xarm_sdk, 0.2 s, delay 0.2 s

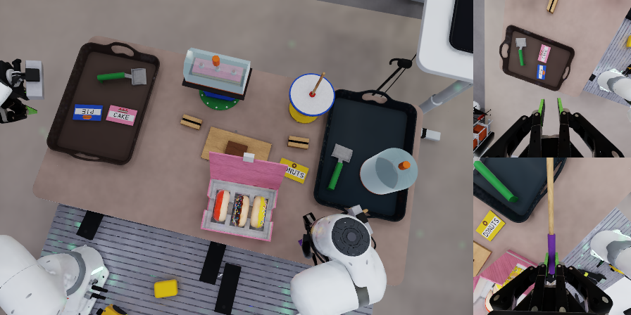R 261 -285 98, -2 -1 -100, -79 -62 2, 16. L 411 482 316, 8 3 -100, -92 -38 -8, 32. Camera 232 -73 1048, 21 5 -98, 22 -98 0
right.set_servo_cartesian([261.1, -285.4, 97.6, 178.7, 0.3, -52.0])
right.set_gripper_position(155)
left.set_servo_cartesian([411.3, 481.7, 316.2, -175.2, -0.3, -67.8])
left.set_gripper_position(315)

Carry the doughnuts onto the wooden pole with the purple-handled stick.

right.set_servo_cartesian([262.8, -292.9, 104.9, 180.1, -0.2, -34.7])
right.set_gripper_position(0)
left.set_servo_cartesian([411.1, 481.8, 316.3, -175.2, -0.3, -67.7])
left.set_gripper_position(317)
